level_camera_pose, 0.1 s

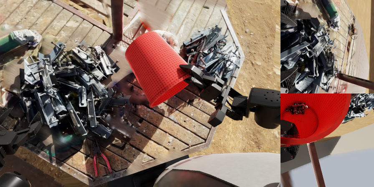R 234 585 256, -81 5 58, 12 -96 25, 12. L -329 662 99, 9 58 81, 99 0 -11, 92. Camera 859, 13 96 25, 99 -13 0
R559646314419505558512404525012 L418666275509558581599500489092

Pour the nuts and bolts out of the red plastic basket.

R558646314419505558512404525000
